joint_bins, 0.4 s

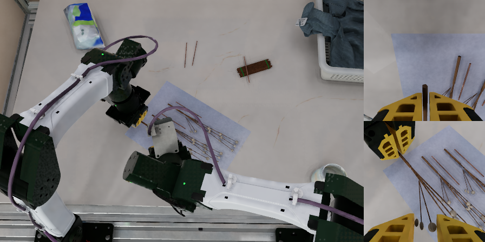R joints 74 102 73 -31 35 47, 210 74 120, 66 23 -72, 31 -95 -2, 18. L joints -23 106 81 -66 9 -80, 299 152 82, -9 -13 -99, 84 -54 0, 3. Camera 0 -4 856, 35 5 -93, 3 -100 -4

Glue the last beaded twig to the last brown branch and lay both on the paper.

129 130 124 129 127 128 0 128 128 128 128 128 128 0
